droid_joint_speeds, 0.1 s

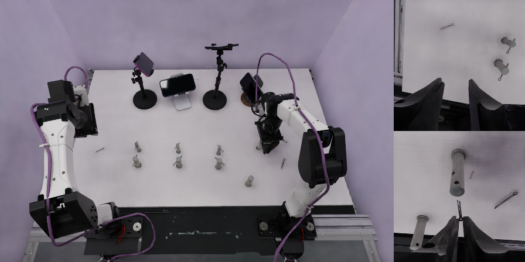R joints 10 102 74 -64 0 3, 275 -257 72, -1 1 -100, 11 -99 -1, 5. L joints 15 74 79 -66 2 3, 266 372 222, 49 10 -87, 21 -98 0, 30. Camera -183 13 960, 52 0 -85, 0 -100 0

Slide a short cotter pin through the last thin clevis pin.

[0.00, 0.02, 0.01, 0.00, 0.00, 0.00, 1.00, 0.00, 0.00, 0.00, 0.00, 0.00, 0.00, 0.65]
